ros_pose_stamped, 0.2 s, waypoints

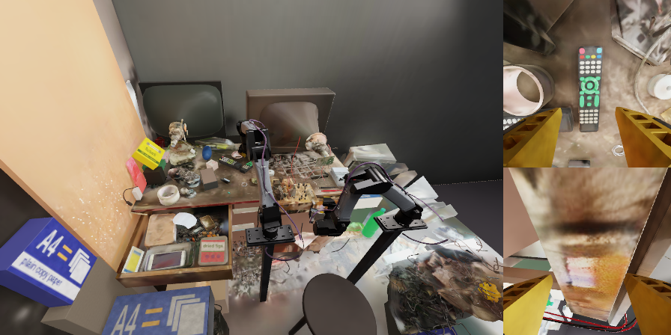R 190 -34 -76, 98 -10 -15, 15 0 99, 93. L 491 351 72, 17 -15 -98, -67 -74 0, 66. Camera -441 440 729, 78 -9 -62, -11 -99 0
right_pose: {position: {x: 0.1899, y: -0.0343, z: -0.0755}, orientation: {x: 0.556, y: 0.514, z: 0.434, w: 0.487}}
right_gripper: {position: 0.0930}
left_pose: {position: {x: 0.4915, y: 0.3512, z: 0.0722}, orientation: {x: 0.927, y: -0.359, z: 0.104, w: 0.039}}
left_gripper: {position: 0.0664}

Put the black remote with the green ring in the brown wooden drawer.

right_pose: {position: {x: 0.1900, y: -0.0343, z: -0.0849}, orientation: {x: 0.557, y: 0.514, z: 0.434, w: 0.488}}
left_pose: {position: {x: 0.4920, y: 0.3429, z: 0.0702}, orientation: {x: 0.923, y: -0.368, z: 0.107, w: 0.047}}
left_gripper: {position: 0.0653}
